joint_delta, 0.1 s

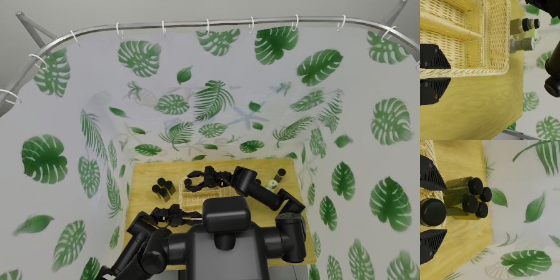R joints -28 -29 47 -122 -31 47 25, 377 151 130, 15 87 -46, 98 -18 -1, 61. L joints 42 47 8 -137 11 9 -63, 182 90 75, 0 -87 -50, -100 0 0, 13. Camera -104 44 1245, 56 -3 -83, -7 -100 -2

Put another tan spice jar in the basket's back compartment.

R512447426436447545491501 L500500500500500500500494
